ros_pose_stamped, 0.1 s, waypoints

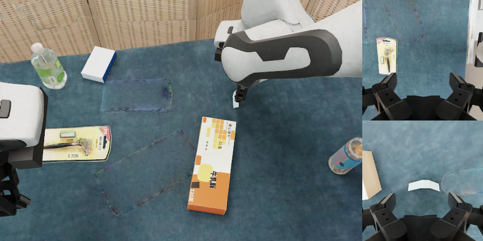R 609 -165 69, -3 0 -100, 92 -38 -3, 85. L 329 258 324, 1 -1 -100, -100 -1 -1, 85. Camera 153 40 801, 45 -4 -89, -9 -100 0
right_pose: {position: {x: 0.6086, y: -0.1653, z: 0.0690}, orientation: {x: -0.830, y: -0.557, z: 0.011, w: 0.010}}
right_gripper: {position: 0.0850}
left_pose: {position: {x: 0.3295, y: 0.2577, z: 0.3241}, orientation: {x: 0.709, y: -0.705, z: 0.005, w: 0.001}}
left_gripper: {position: 0.0849}

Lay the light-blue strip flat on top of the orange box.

right_pose: {position: {x: 0.6115, y: -0.1664, z: 0.0379}, orientation: {x: -0.837, y: -0.547, z: -0.001, w: 0.002}}
right_gripper: {position: 0.0849}
